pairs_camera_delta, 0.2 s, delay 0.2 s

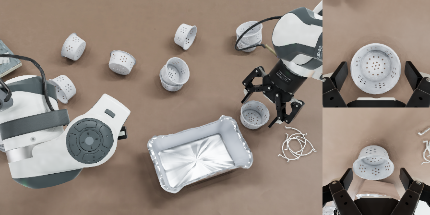R 242 17 954, -37 67 64, 66 68 -32, 88. L -160 73 900, -15 7 99, 97 -16 16, 88. Camera 867, 7 -48 -88

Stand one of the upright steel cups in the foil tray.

R: position x=-4 y=-1 z=+7 rotation rx=-0.2 ry=-0.5 rz=-0.4 | L: position x=+0 y=-1 z=+0 rotation rx=+0.1 ry=-0.1 rz=-0.1
